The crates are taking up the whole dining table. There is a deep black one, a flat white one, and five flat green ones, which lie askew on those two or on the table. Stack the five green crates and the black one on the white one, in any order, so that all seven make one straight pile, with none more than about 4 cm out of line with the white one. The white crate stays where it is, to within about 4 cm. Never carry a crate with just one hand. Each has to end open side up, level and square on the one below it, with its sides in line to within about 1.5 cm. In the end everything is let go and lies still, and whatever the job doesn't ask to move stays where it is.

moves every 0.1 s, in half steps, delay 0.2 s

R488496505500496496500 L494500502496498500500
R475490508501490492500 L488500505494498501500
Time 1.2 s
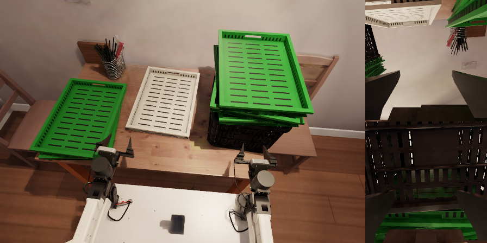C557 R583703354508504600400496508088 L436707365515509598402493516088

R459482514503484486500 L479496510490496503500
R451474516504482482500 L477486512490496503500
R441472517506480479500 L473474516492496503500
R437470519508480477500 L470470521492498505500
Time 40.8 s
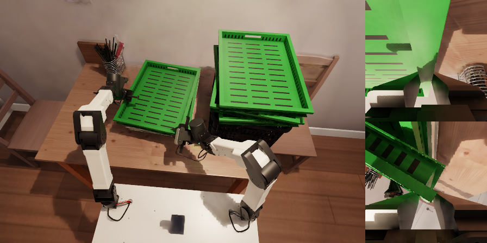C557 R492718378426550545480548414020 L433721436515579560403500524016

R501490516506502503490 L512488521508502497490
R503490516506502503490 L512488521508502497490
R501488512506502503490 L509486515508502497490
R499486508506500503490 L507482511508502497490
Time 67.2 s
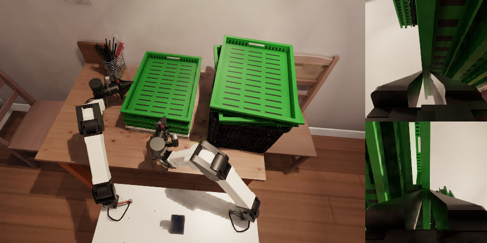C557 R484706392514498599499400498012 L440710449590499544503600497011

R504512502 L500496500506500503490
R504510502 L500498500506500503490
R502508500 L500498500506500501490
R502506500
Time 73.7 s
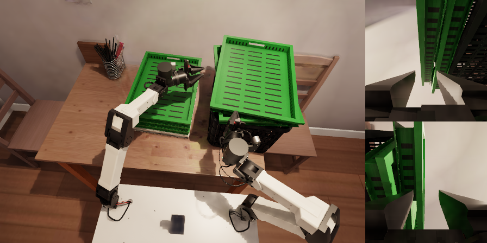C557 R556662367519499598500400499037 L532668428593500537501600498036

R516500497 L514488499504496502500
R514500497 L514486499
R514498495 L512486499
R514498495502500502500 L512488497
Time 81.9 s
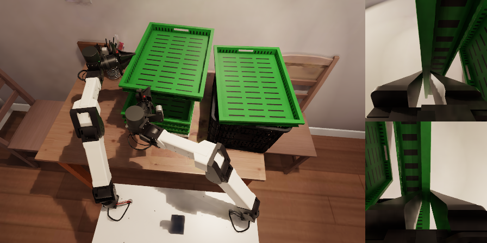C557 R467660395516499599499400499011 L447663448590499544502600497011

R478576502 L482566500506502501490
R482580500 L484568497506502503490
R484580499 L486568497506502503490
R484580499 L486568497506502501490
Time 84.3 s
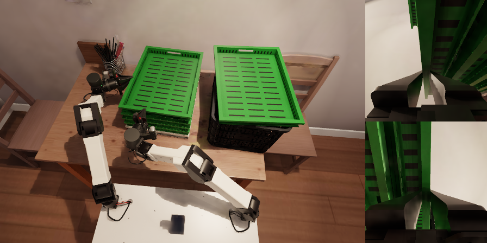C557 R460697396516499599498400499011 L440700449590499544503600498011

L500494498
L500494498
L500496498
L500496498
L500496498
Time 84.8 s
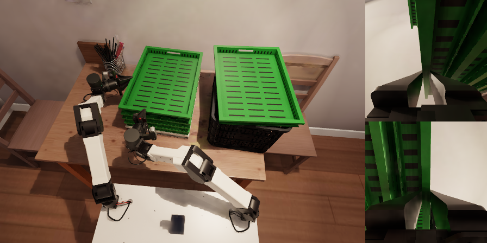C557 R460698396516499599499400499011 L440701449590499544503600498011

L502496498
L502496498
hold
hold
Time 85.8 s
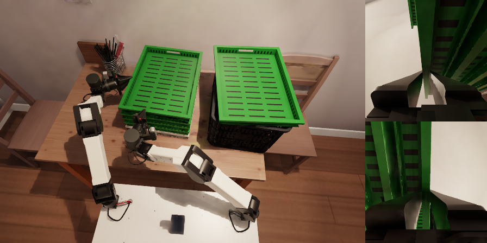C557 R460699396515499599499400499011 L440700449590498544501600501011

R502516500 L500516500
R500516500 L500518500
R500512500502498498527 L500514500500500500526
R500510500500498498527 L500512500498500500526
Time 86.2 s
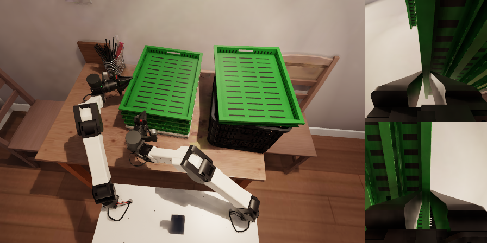C557 R460701396515498599501400498011 L440701448590499545500600502011

R500510502500500498521 L500512500496500498520
R502516502498500494500 L500512502490500497500
R502514502498500494500 L500512502488500495500
R502516500498500494500 L500514502488500495500
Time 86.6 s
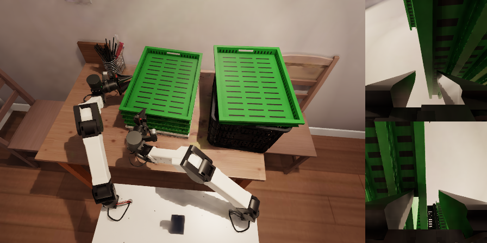C557 R460700396514497599503400496037 L440701448590498545498600507035

R502512500 L500512502490500497500
R499508488 L486506499494500497500
R498504476 L474502496
R499496462 L459494493
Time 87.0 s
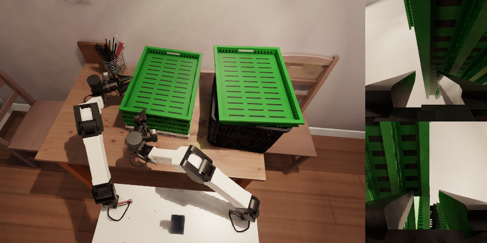C557 R460701396514497599501400497037 L440703448590499544500600502035

R502486454 L455486492
R527470464498500502500 L473466486500494502500
R548462478496500500500 L491450483500492502500
R567448484496498500500 L510432479502488502500
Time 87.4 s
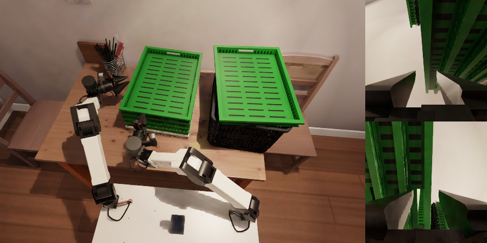C557 R461701388512498599498400498037 L433701447589499546501600500035

R575444486496496500500 L518432478502484502500
R581440483496494500500 L532434475502484502500
R585438479496494500500 L540434475502484502500
R577446479496494500500 L542446474502484502500
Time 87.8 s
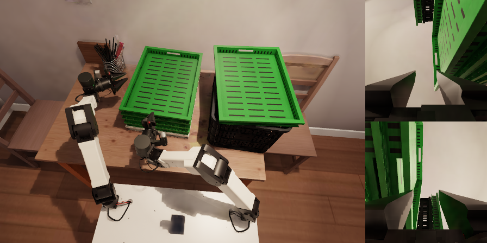C557 R475690386511501599497400501037 L436688442585500552500600502035

R567454482496494500500 L538456477500484500500
R543472488 L525474486500488500500
R543472488498494500500 L525476486500490502500
R551468488498494500500 L533474481500488502500
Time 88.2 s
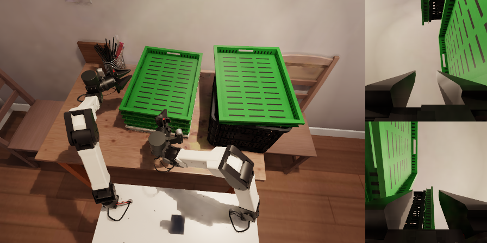C557 R488681382508503600497400503037 L444679437581500558499600502035

R563458487498494502500 L544468474502488502500
R565460486498494500500 L548468472502488502500
R565464486498494500500 L546476472500486500500
R563466487500492500500 L546478472500486500500
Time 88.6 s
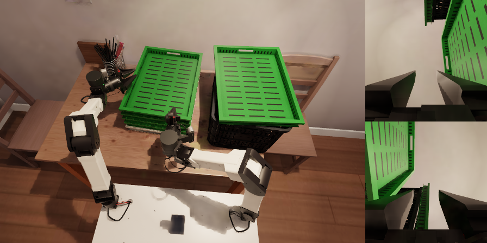C557 R499675380504505600496400505037 L452675432578501563498600502035

R565466488500494500500 L548480472502486500500
R567468488500494500500 L548482470502486500500
R567470488498494500500 L548484470500486500500
R567472488498492500500 L548486470500486500500
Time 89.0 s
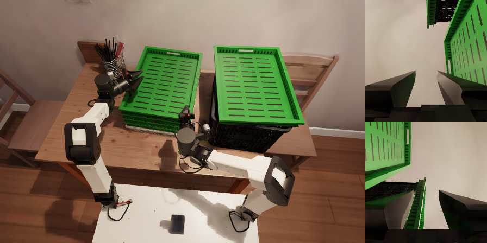C557 R512668378500505600496400505037 L462671426573501569498600501035

R569476488500492500500 L547490468500486500500
R569478488500494502500 L547492466500484500500
R569480488502494502500 L547494466502484500500
R569480488502494500500 L547494466502484500500
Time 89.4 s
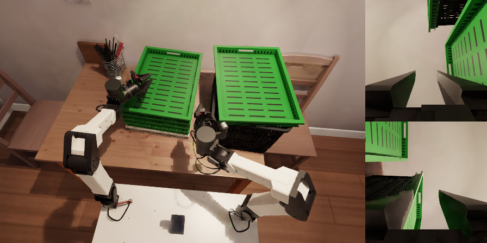C557 R525663376497505600497400505037 L473670419568501573498600500035

R571484486 L547498466502486500500
R571486486502494502500 L547496466502486500500
R571490484 L549500464502486500500
R569494484 L549500464502484498500
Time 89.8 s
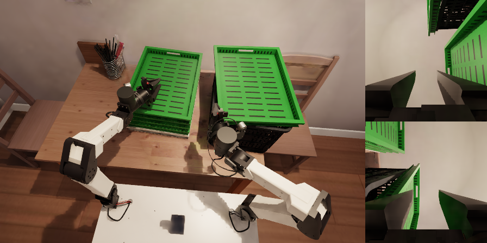C557 R539660374494504600498400504037 L484670412562502578497600500035

R569496482502496502500 L549502462502484498500
R569498480 L549502462502484498500
R564500478504498502500 L549502460500484498500
R560504477 L547504460500484498500
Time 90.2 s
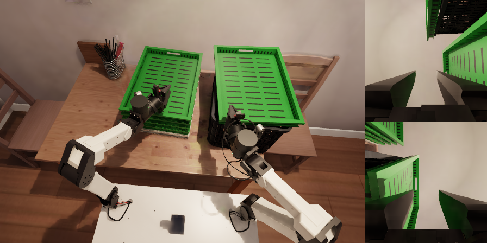C557 R553660371493503600499400503037 L495672404557502582497600499035

R556504477504498502500 L545504458500484496500
R554504477506498501500 L547506458500484496500
R550506478506498501500 L546506456500484496500
R546506476 L544504456502486496500
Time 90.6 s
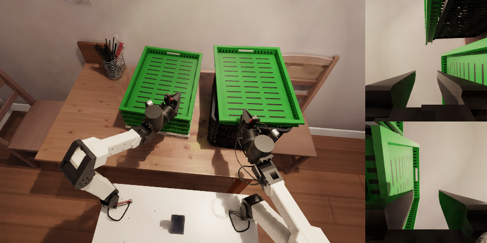C557 R566662368494502600499400502037 L506674395550502586497600499035

R542504478504500502500 L544500456502486496500
R538506479 L544496454502486496500
R537506481506500501500 L544496454502484496500
R537506483506500501500 L544498454502484496500
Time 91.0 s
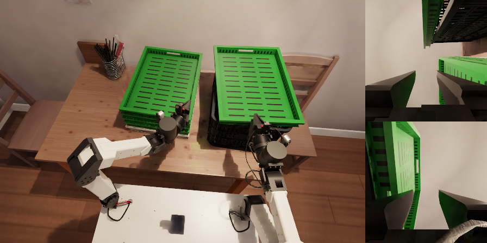C557 R575664365496501600499400501037 L516676386545502589497600499035

R535504485508500501500 L544498454500484496500
R535500487508500501500 L544496452500484496500
R535500489508500499500 L544496454500484498500
R537500491508500499500 L546498454500484498500
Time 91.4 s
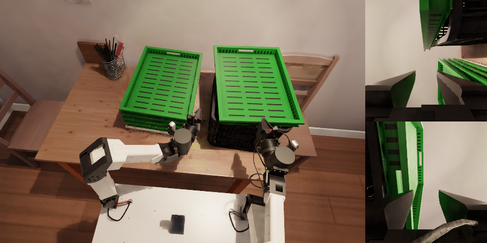C557 R583668363498501600500400501037 L527677376538501593499600499035

R540502493506500498500 L548498456502484498500
R540502495506500498500 L545498460502486498500
R524496496506500498500 L526498476500490500500
R522496498506500498500 L523496484500490500500
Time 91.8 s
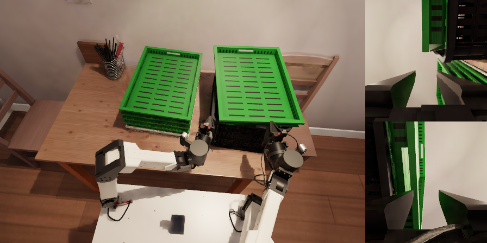C557 R592671362500501600501400501037 L537677367531500595500600500035

R526498498506500498500 L527496486500488500500
R528500500506500498500 L529500482500490502500
R518496498506500496500 L521500486500492502500
R514492499506500496500 L515500493500494502500
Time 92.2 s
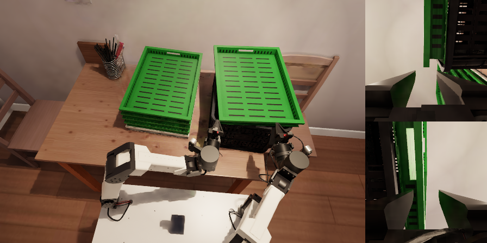C557 R598674362501501600502400501037 L543676363525500597501600500035

R514494499506500496500 L514500497500494502500
R512494499506500496500 L512498497
R510492499506500496500 L512498497500494502500
R510492499506500496500 L512500497
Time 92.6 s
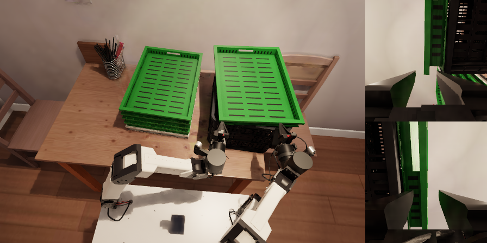C557 R601675362502501600501400501037 L546676363523499597502600500035

R512494499 L512502497
R506492499 L506500498
R500488498
R498488498
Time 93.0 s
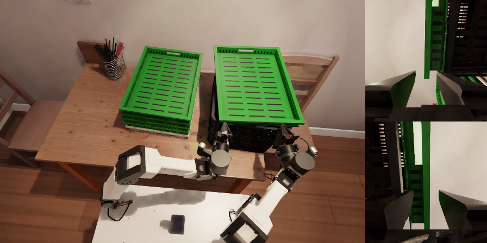C557 R604676362502501600501400501037 L549676362521499598502600500035

R498490498
R498488498
R498488498
R498490498
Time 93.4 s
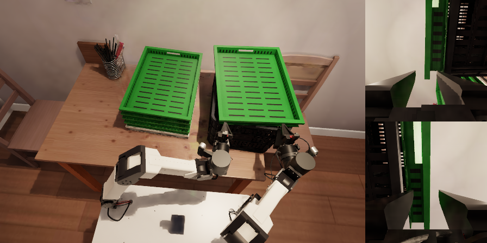C557 R604676362501500600501400500037 L548676362521499598501600500035

R498494498
hold
hold
hold
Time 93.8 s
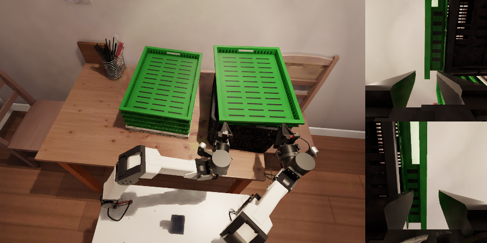C557 R603674362501499600500400499037 L548676362521499598501600500035

hold
R501500512 L501500512
R502500522 L504500522
R504500520 L502500522
R503496516 L504502518
R503494516 L505500516
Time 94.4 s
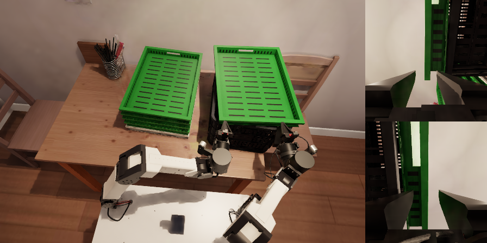C557 R603675365501499600500400499037 L548676365519500598500600500035

R504496518 L506500518
R503496514 L505500512
R503498512 L505502512
R503496514 L505500514
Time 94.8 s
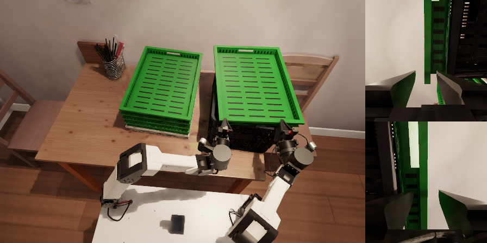C557 R603675367501499600500400499037 L549676367519500598500600500035

R503496514 L503500514
R503496508500502498463 L503500508500500498464
R502498504500502498463 L502500504500500498464
R502498502500502500477 L502500502500500498478
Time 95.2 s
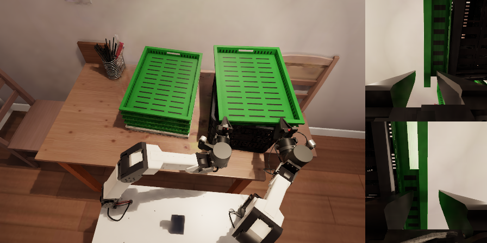C557 R603674369501499600500400499023 L549676369519500598500600500022

R502496502502502498490 L500500502500500498489
R502496502502500498490 L500500502500500498489
R502494500502500498490 L500500500500500498489
R502494500
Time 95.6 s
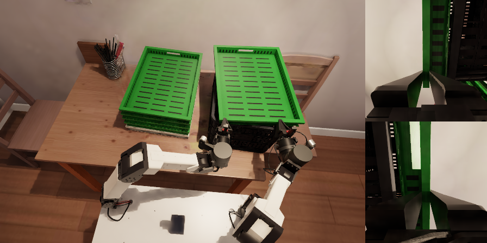C557 R603675369501500600501400500011 L549676369519500598500600500011

R500494500
R500494500
R500496500
R500496500
R500496500
R500496500
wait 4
R498484500 L500486500
R498472500 L498474502
R492458501502502502490 L490458503502502502490
R484454501 L484450503
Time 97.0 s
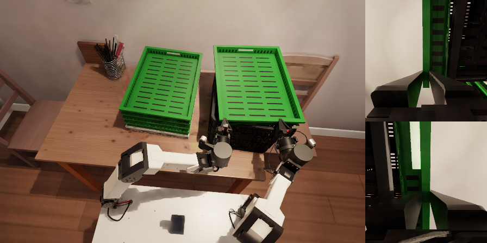C557 R603673369501499600499400499011 L549674369519499598502600500011

R464462505 L463458511
R447476509502504504490 L445472515
R435490512 L433486520502504504490
R433496512 L429492520
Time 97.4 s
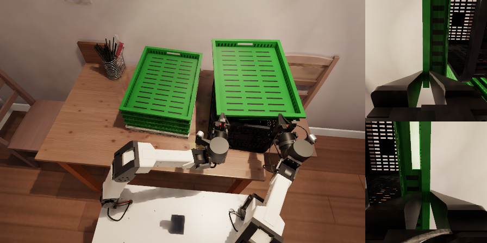C557 R597665371501498600499400498011 L542667371520499598502600501011

R433500512500506502490 L429496520
R433502512498506504490 L427496520500504502490
R435502510498506504490 L427498520
R435502510500506502490 L427498520500506502490
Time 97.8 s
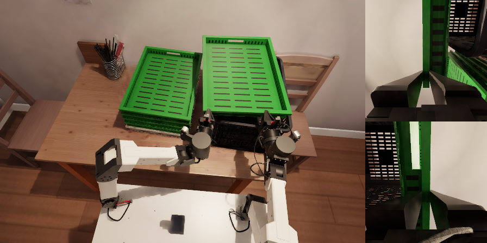C557 R583665373503497600499400497011 L528666374521498598502600501011

R435500512500506502490 L428496522
R435496514502506502490 L426494522
R435494514502506502490 L425494520502504500490
R433494512502506502490 L425494520
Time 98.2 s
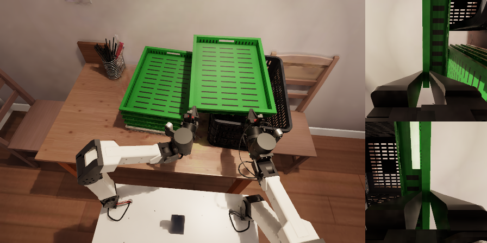C557 R569666376504499600500400499011 L515667378524499597501600501011

R435492512502508502490 L425492520
R435494512502508502490 L425494518502504500490
R435496512502506502490 L425496518
R435498512502506502490 L427496518
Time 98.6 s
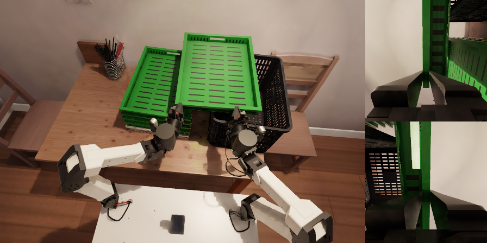C557 R554665379506498600499400498011 L500667382525499597501600501011

R435500514500508502490 L427496518502504500490
R435500514500508502490 L427498518
R435504512500506502490 L429500518
R437506511500508502490 L429500516502504500490
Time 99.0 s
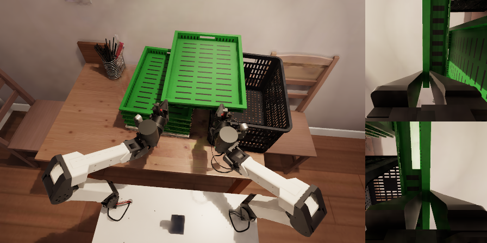C557 R540666382507498600499400498011 L486667386527499596501600501011

R435506512500506502490 L427502516
R435504512500506502490 L427500516502504502490
R435506514500508502490 L429500518
R433506514500506502490 L427500516504504502490
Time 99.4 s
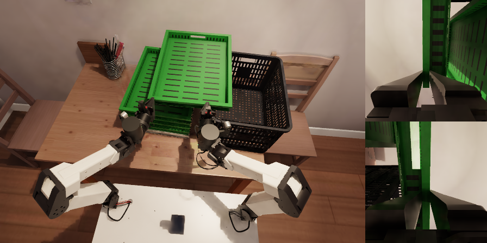C557 R526667384509498600499400499011 L472669389528499596502600501011

R435508514500506502490 L429502516504504502490
R435508512500506500490 L431502516502506502490
R435514512500506502490 L431508516504506502490
R435520512500506502490 L431514514504504502490
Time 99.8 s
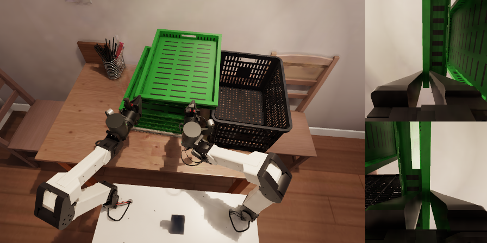C557 R512668387511498599499400498011 L458670393530498595502600501011

R439534513500506502490 L437526513
R443540511500506502490 L441530513504504502490
R453544508 L451536510502504504490
R462542507 L460532507504504504490
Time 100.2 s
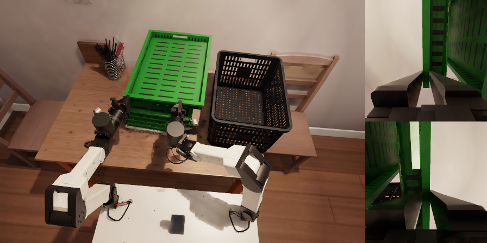C557 R499674390513498599499400498011 L445676397531498595502600501011

R472532506 L472524504
R482530504 L480520504
R488526503 L486516501
R490524501 L490514501
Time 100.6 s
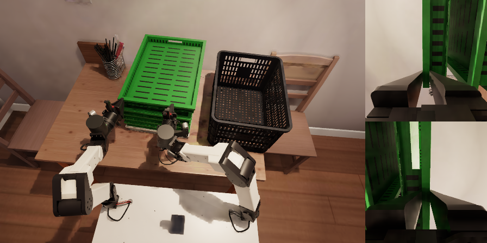C557 R493681391514498599498400498011 L439683398532499595502600501011

R492520501500504502490 L492510501
R496514500 L494502499
R498514500 L496502498
R498516500 L498506498
